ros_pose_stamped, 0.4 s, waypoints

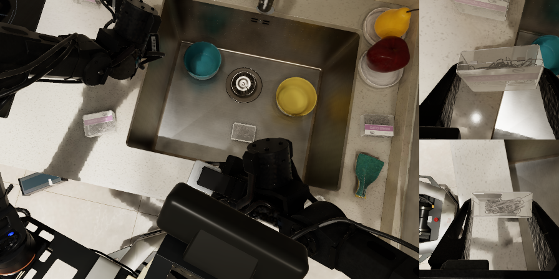R 250 50 325, -6 69 -72, 100 9 0, 48. L 462 320 278, 56 32 -76, 45 -89 -4, 71. Camera 241 33 903, 14 7 -99, 45 -89 0
right_pose: {position: {x: 0.2502, y: 0.0502, z: 0.3248}, orientation: {x: -0.627, y: -0.683, z: -0.252, w: 0.277}}
right_gripper: {position: 0.0484}
left_pose: {position: {x: 0.4623, y: 0.3200, z: 0.2780}, orientation: {x: -0.915, y: -0.211, z: -0.330, w: 0.097}}
left_gripper: {position: 0.0708}

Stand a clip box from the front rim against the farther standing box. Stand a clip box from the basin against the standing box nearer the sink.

right_pose: {position: {x: 0.2501, y: 0.0502, z: 0.3247}, orientation: {x: -0.627, y: -0.683, z: -0.252, w: 0.277}}
right_gripper: {position: 0.0366}
left_pose: {position: {x: 0.4627, y: 0.3455, z: 0.2751}, orientation: {x: -0.883, y: -0.143, z: -0.430, w: 0.122}}
left_gripper: {position: 0.0547}
